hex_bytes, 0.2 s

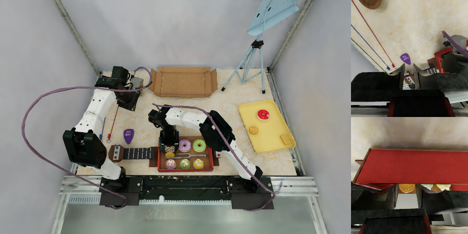R -69 920 318, 0 96 -29, 100 0 1, 48. L -250 771 494, 16 93 33, 91 0 -43, 24. Camera 960, -4 87 50, 100 4 0

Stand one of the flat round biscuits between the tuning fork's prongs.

7FC8017F680B7FC7FD81F800800800800800800BBF
